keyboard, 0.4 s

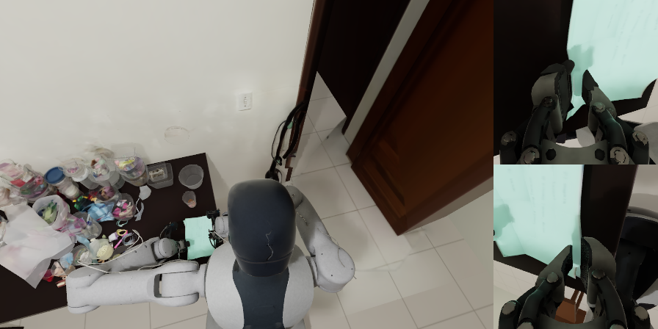R -186 1308 357, -36 93 2, 91 35 24, 8. L -325 1309 323, 27 91 32, 91 -34 22, 8. Camera 1349, -1 85 53, 100 1 0

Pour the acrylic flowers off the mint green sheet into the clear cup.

R> d1 f8 w1 k1 l1 x8 L> a2 f7 k1 x8
